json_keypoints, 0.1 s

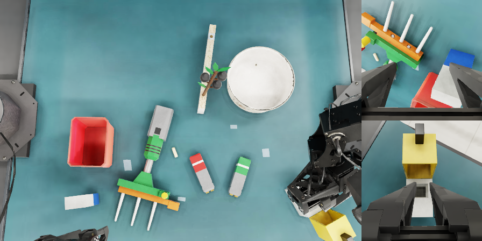R -193 -283 155, -59 -29 -75, -47 88 3, 15. L -254 191 124, 29 -35 -89, -15 91 -40, 62. Camera -158 7 791, 20 0 -98, 1 -100 0
{"right": {"points": [-121.5, -248.6, 245.1, -184.5, -299.0, 154.5, -200.9, -267.9, 155.5]}, "left": {"points": [-288.3, 232.6, 230.9, -260.2, 228.4, 107.3, -247.9, 153.8, 140.1]}}

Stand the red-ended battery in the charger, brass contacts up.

{"right": {"points": [-121.3, -245.9, 238.7, -184.7, -298.5, 149.7, -200.8, -267.4, 149.7]}, "left": {"points": [-307.5, 228.1, 203.5, -257.6, 240.9, 87.5, -249.8, 161.8, 111.9]}}
